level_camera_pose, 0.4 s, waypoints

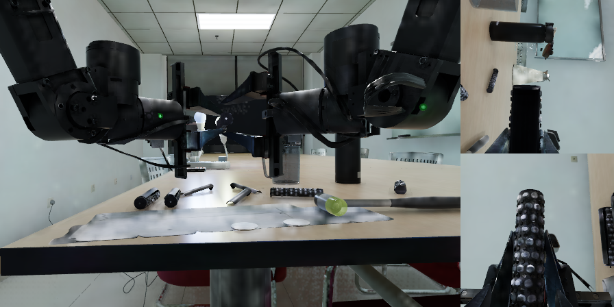R -1 -44 453, -82 0 57, -1 100 -1, 42. L -17 -43 492, 75 -1 66, -1 -100 0, 20. Camera 97, 0 2 100, 100 1 0
R500489363418500557499600499042 L496489373575499566499400500020

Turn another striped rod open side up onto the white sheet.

R511490357415501552505600506042 L495491372574507567508400502000
